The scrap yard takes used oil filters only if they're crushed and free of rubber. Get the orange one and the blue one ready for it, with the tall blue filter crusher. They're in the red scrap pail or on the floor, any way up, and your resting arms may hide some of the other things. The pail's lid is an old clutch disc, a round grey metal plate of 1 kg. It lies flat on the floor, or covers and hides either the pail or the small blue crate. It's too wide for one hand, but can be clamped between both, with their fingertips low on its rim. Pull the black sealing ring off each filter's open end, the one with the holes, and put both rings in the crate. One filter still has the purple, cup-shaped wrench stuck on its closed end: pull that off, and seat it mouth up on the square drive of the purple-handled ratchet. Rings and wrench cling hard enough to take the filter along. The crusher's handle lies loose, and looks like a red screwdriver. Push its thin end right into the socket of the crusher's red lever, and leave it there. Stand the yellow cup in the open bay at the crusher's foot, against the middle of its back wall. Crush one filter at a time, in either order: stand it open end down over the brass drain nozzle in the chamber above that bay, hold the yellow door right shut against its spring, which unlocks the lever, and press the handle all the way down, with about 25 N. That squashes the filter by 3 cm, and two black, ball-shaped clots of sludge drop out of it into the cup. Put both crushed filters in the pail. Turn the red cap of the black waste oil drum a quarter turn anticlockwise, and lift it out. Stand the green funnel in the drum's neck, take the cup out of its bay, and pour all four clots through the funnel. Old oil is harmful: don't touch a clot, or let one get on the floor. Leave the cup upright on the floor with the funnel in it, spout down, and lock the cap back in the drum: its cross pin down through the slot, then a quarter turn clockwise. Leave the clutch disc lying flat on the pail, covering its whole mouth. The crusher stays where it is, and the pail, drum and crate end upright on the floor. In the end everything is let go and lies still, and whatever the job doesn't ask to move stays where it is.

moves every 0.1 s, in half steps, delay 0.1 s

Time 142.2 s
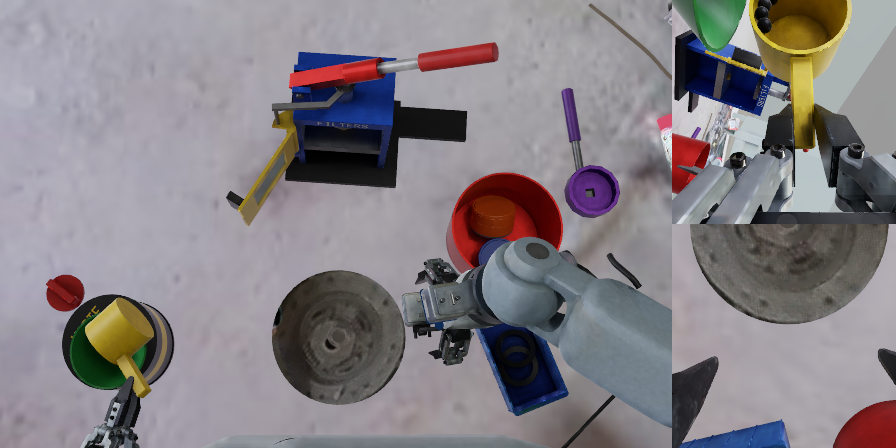C579 R530809278471596494484501599101e622708231 L437764257528502596465407513014e397677160

L496500498e513508492
L496498500e509504493
L494498501
L496498500
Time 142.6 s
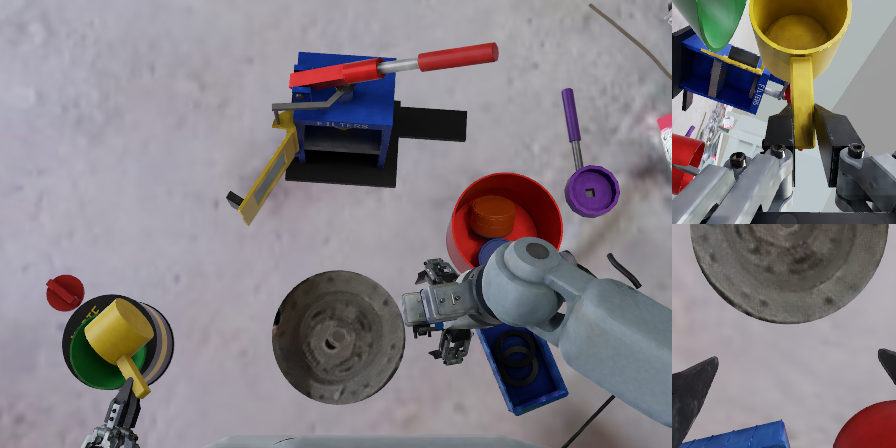C579 R530809278471596494484501599101e622708231 L437765257528502596464407512014e398678160

L496498500
L496498500
hold
hold
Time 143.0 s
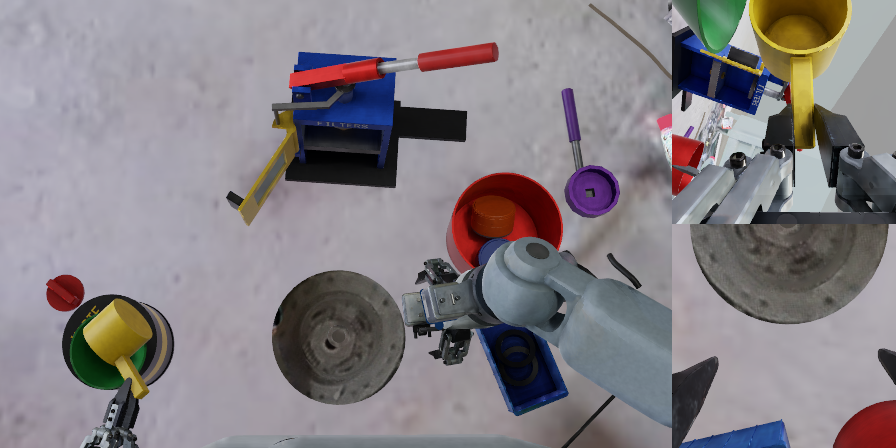C579 R530809278471596494484501599101e622708231 L437765257528502596464408512014e398678160

hold
hold
hold
hold
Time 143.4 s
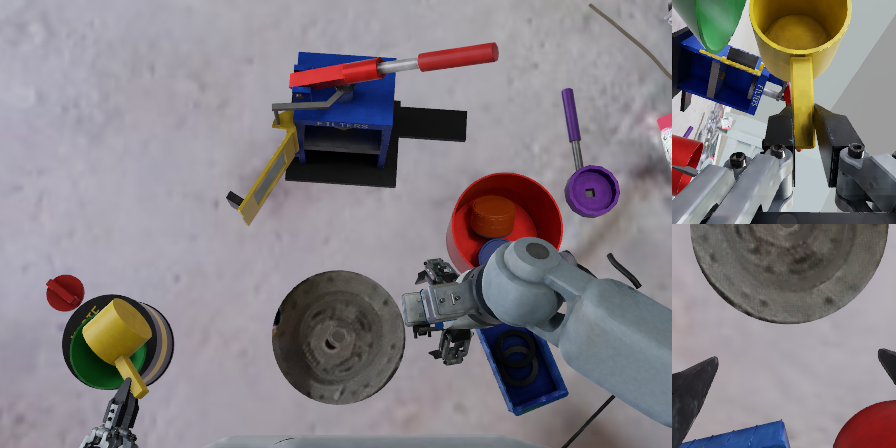C579 R530809278471596494484501599101e622708231 L437765257527501596464408512014e398678160

hold
hold
hold
hold
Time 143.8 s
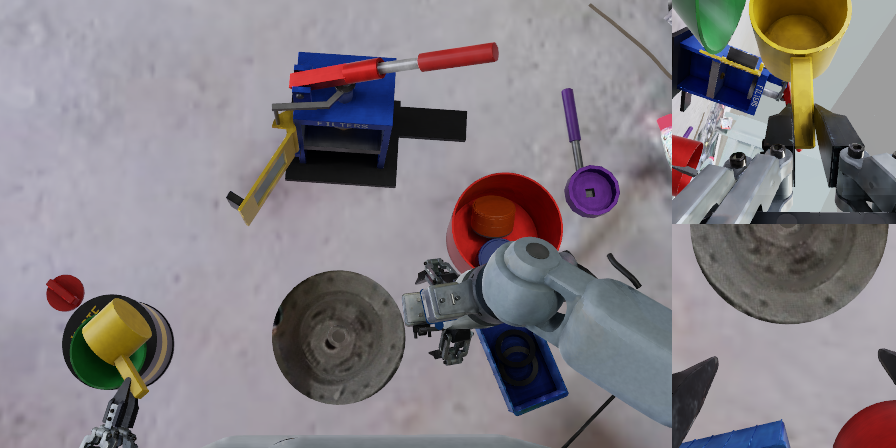C579 R530809278471596494484501599101e622708231 L437765257527501596464408512014e398679160

hold
hold
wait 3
L502496504496500504490
L507494505491500511490
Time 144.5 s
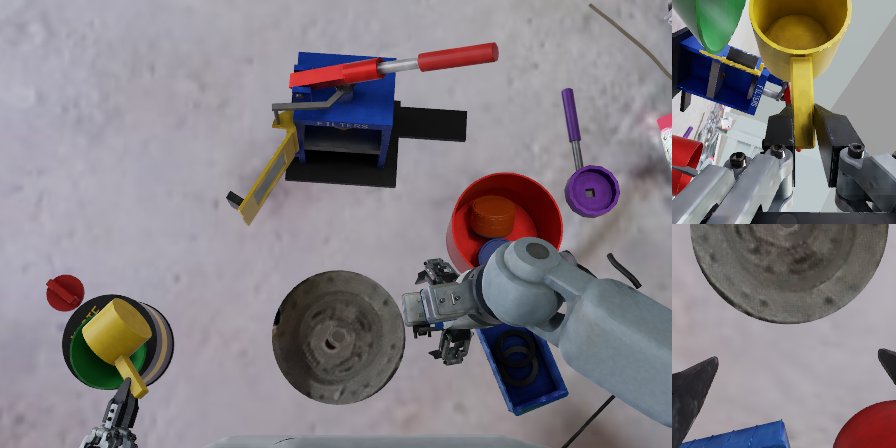C579 R530809278471596494484501599101e622708231 L437765257527503596465407513014e397676160

L515484508480502522490
L519476512471502531490
L557476526471514525490
L595488538472526517490
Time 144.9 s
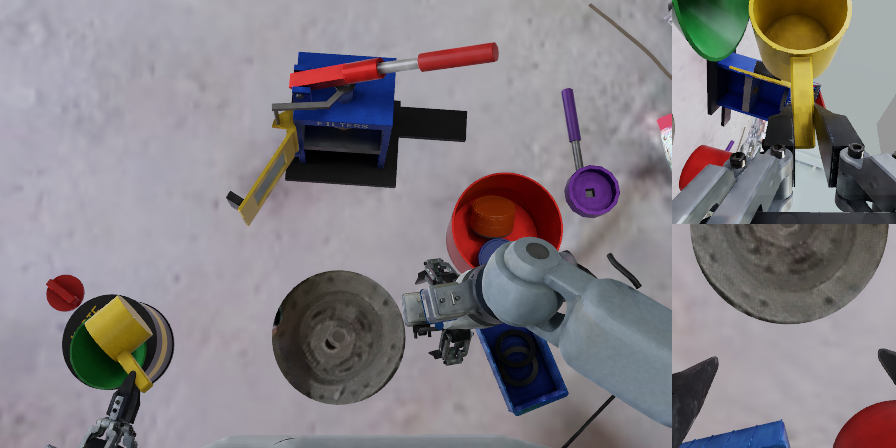C579 R530809278471596494484501599101e622708231 L442764259528527592484407532014e392666162

L605504540474534515490
L605520534473538513490
L585542523476538521490
L570556514479536527490
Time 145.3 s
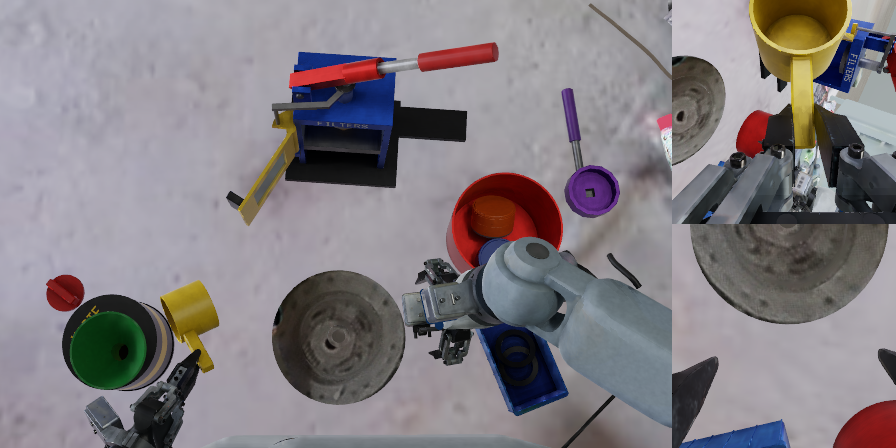C579 R530809278471596494484501599101e622708231 L461771265544550574509415552014e383665172

L547572507480532533490
L533576510482530536490
L512582519483524542490
L497578528487522544490
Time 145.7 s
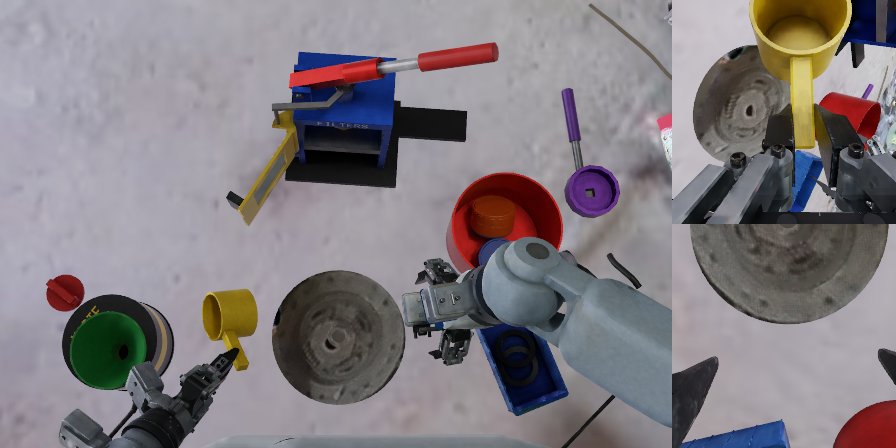C579 R530809278471596494484501599101e622708231 L466789266540574554543432560014e381677181

L482574538489516546490
L469574542491512547490
L462562553493508549490
L454556560495504549490
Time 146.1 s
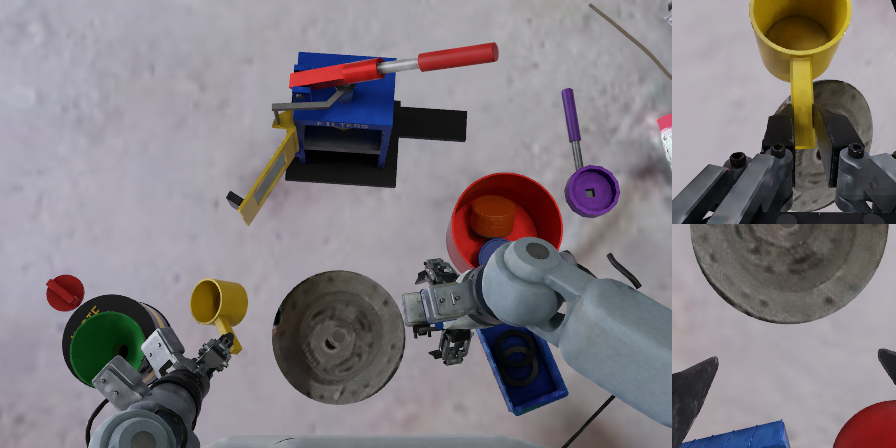C579 R530809278471596494484501599101e622708231 L459805273515588545570458558014e387695188

L452540574499498548490
L446532577499494548490
L445520587503492546490
L440516589503490546490
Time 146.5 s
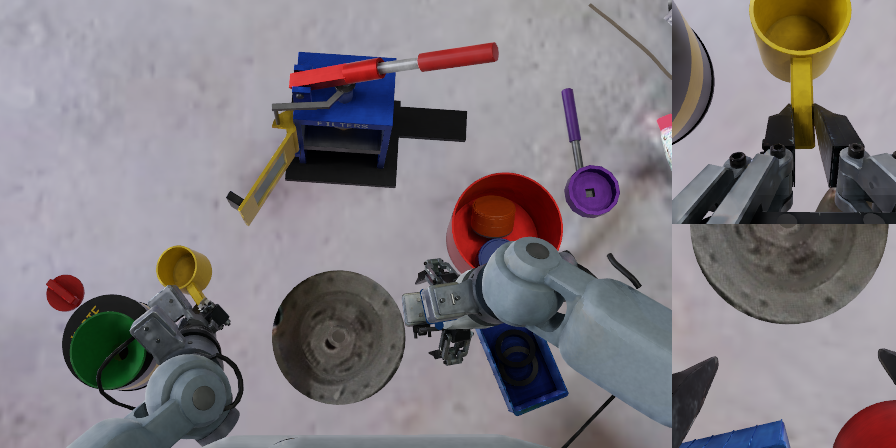C579 R530809278471596494484501599101e622708231 L447811289482588545578485561014e399713197

L451534568502492536490
L467554548503494526490
L479554514500496514490
L492540501
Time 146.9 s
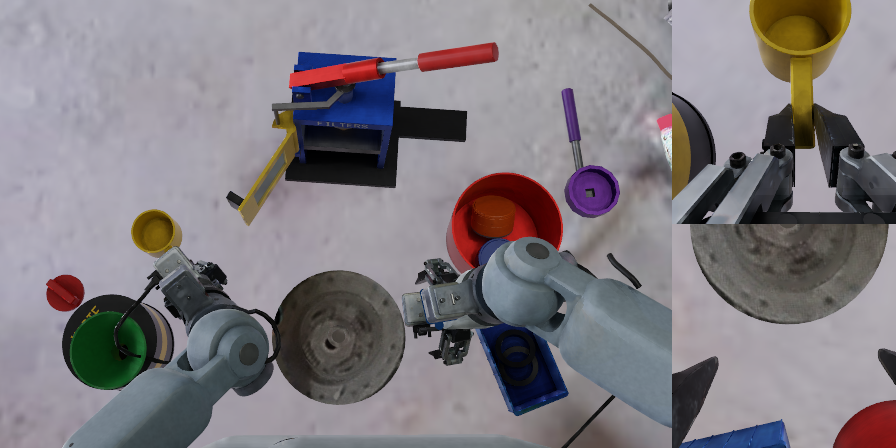C579 R530809278471596494484501599101e622708231 L440819300464582545577499564014e409723205

L494518499
L496506498
L498502496
L498502496
